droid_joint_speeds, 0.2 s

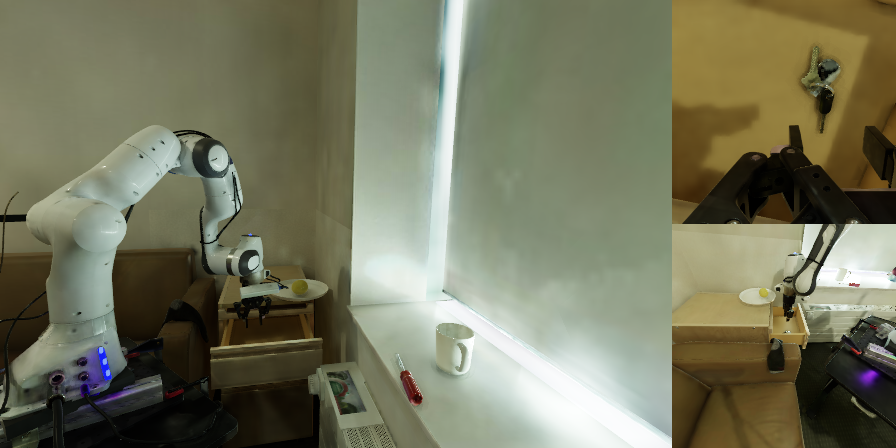R joints 7 47 6 -116 -13 165 -42, 555 139 -42, 2 1 -100, -90 43 -1, 49. Camera -201 -843 520, 78 61 -14, 62 -79 2

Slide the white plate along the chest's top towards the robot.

[-0.10, -0.47, 0.15, -0.10, 0.05, -0.38, -0.01, 0.43]
